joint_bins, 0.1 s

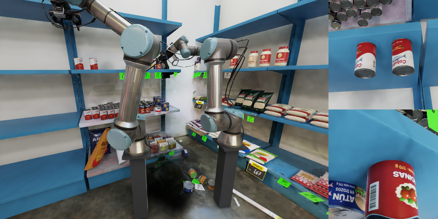R joints 102 -82 76 -131 -55 -28, 605 105 888, 48 68 -56, -81 58 0, 64. L joints 160 -105 70 -94 -137 43, 199 656 1051, 84 14 -53, -17 99 0, 66. Camera -771 231 794, 96 -12 -26, -13 -99 -1

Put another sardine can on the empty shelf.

126 123 129 132 130 126 187 128 128 128 128 128 128 193
